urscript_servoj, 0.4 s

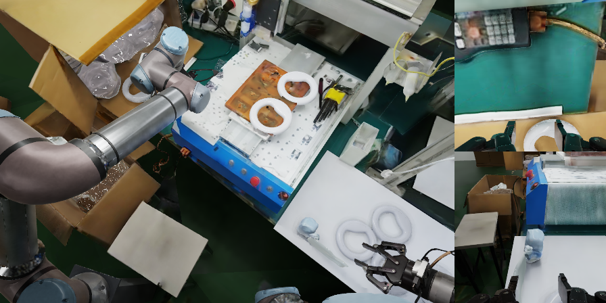R joints 21 -84 121 -83 -59 29, 351 -461 133, 26 74 -62, 94 -34 -1, 49. L joints 72 -54 76 -114 -69 -81, 760 307 133, 15 34 -93, -90 43 1, 49. Camera 186 -100 994, 39 11 -91, 28 -96 0
servoj([0.3663, -1.4628, 2.1056, -1.4403, -1.0238, 0.5023]) # right
rq_move(111) # right
servoj([1.2604, -0.9436, 1.3267, -1.9953, -1.1963, -1.4193]) # left
rq_move(112) # left

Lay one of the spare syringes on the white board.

servoj([0.4365, -1.5733, 2.1294, -1.5490, -0.9920, 0.4999]) # right
rq_move(112) # right
servoj([1.2589, -0.9458, 1.3266, -1.9948, -1.1964, -1.4208]) # left
rq_move(113) # left
